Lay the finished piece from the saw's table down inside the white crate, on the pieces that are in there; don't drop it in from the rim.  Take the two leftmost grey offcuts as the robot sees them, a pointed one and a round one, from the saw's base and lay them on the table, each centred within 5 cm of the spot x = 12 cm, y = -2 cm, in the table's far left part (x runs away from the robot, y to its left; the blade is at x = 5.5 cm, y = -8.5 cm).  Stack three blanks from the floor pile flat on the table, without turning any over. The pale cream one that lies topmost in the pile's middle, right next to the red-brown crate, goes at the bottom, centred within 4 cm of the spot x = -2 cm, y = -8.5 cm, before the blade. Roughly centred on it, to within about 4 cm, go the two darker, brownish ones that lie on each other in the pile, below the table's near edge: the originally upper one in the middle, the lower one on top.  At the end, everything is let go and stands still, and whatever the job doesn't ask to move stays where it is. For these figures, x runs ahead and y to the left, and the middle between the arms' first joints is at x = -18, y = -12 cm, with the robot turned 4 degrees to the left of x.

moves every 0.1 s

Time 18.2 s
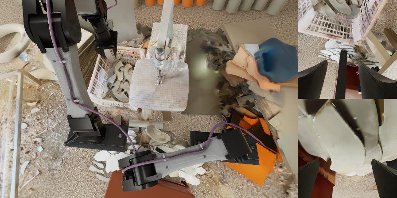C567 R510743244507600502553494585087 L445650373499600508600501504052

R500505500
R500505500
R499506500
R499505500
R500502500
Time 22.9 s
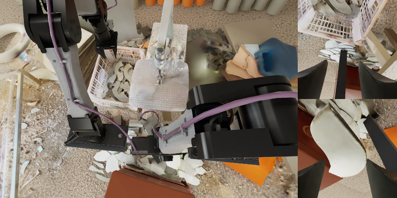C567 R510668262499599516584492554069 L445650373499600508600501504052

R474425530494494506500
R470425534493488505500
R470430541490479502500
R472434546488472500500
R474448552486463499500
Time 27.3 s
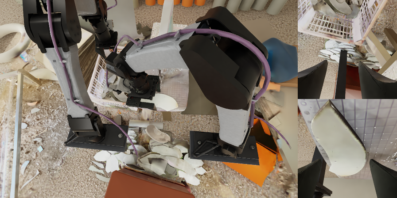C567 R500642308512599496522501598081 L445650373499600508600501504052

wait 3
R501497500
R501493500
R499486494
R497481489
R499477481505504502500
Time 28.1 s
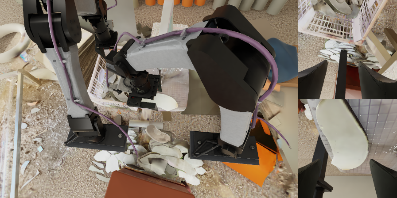C567 R501637306512599496522501598081 L445650373499600508600501504052

R500477472508507503500
R517468465512513504500
R533463463514520504500
R545457473515525505500 L514499502502501498500
R548456484515528506500 L527498504504503495500
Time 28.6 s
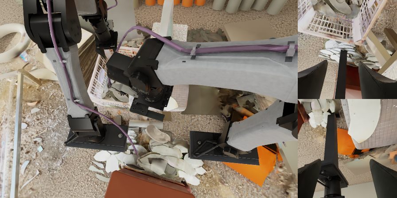C567 R509619293502599512538488592081 L446650373499600508600500503052

R551459500513530506500 L549497506506505491500
R552462511511531506500 L564495509508506487500
R553466523509532506505 L572491511509506484500
R552467529507531506505 L574489511509506483500
R549465534506529506500 L574487508509506483500
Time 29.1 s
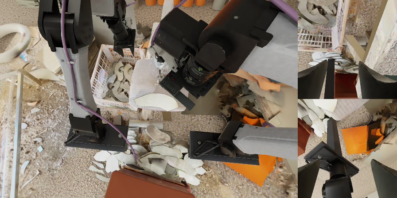C567 R532601298500597526574483565085 L471651376515597517599486491052

R546462536507527507500 L574487506508506483500
R545462536506524508500 L568487502506505485500
R545463534505522508500 L562488500505504486500
R544464534505521509500 L549489501504503488500
R543466535504520510500 L540490501503502490500
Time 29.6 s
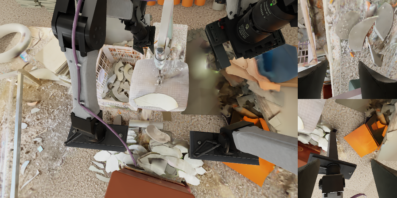C567 R554583313504592539596485525085 L494649377531592522594473480052

R543469536503519510500 L524492501502501493500
R543470537503519511500 L515493503502500495500
R538473534503517511500 L508494504502499496500
R534477532504516512500 L507495504501499497500
R526484527503512511500 L506495503501499497500
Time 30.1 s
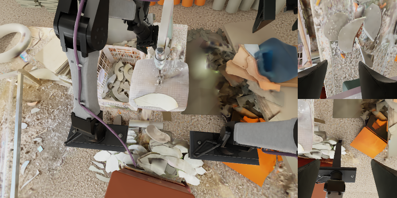C567 R574569325508589545600495493085 L498649376534591522593470480052

R521488523502509509500 L506495503501500497500
R510496515501504507500 L505495502
R503502511500502506500 L504496502
R499505507499500505500 L503496502
R499505507498500504500 L502497502
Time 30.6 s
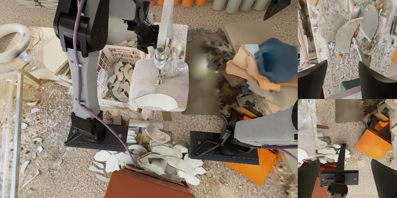C567 R578566328506588547599500487085 L499648377536591522593468480052

R499505507498500503500 L502497502
R500505507498500503500 L501497502
R500505506498500503500 L501497502
R500503504 L500497502
L501497502
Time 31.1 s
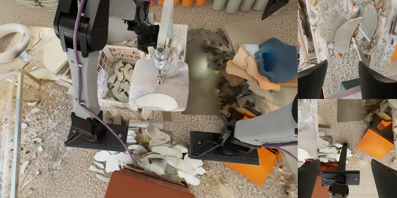C567 R578567330504589546599502487085 L499648376536590522592468480052

L500497502
L500497502
L500497502
L500497502
L500497502
L500498502
L500498501
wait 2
L502505501
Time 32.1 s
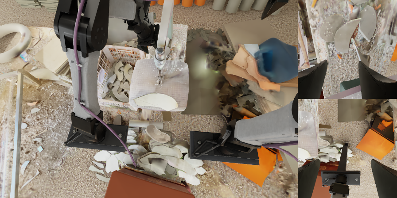C567 R577567330504589546599503487085 L499648377537590523592468480052

L505512502
L506518501500499500500
L506523498
L503527494496498502500
L500530492494498503500
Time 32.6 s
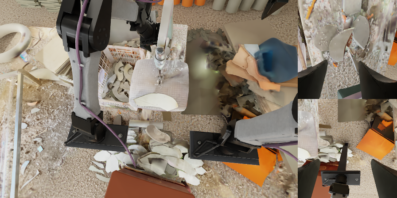C567 R577567330504589546599503487085 L503649380539588527591466478052

L499529492494498503500
L498528494495498503500
L499526495496499503500
L499526496496499503500
L499524495496499503500
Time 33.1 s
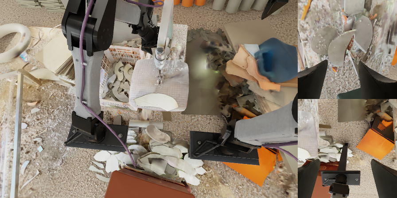C567 R577567330504589546599503487085 L504653379539589525592466479052

L498521496497498503500
L497517496497498503500
L496517495497498503500
L495517495496499503500
L495517494496499503500
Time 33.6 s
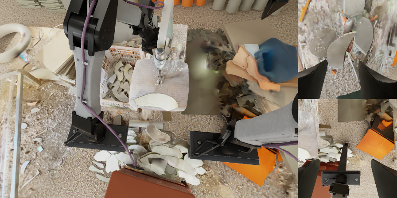C567 R577567330504589546599503487085 L504655379539589525592466479052

L496515495497499503500
L497509496498499502500
L498504498
L498503498
L498503498
L499503498
L499503498
L499503498
L499503498
L499503498
L499503498
L499503498
L498503498
L499503498499500501494
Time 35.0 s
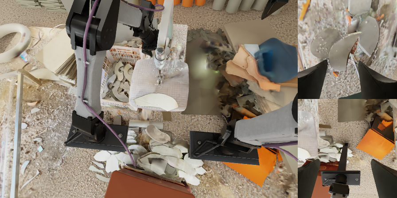C567 R577567330504589546599503487085 L504657379537590524592467480052

L499503498499500501494
L499503498499500501488
L499503498499500500488
L499503498499501500488
L499503497499501500488
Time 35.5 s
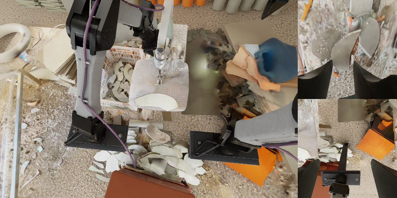C567 R577567330504589546599503487085 L503657379537590524593467481033

L500502497499501500488
L500501497500501500488
L501501497500501500494
L500501497499501500494
L500498497499501500494
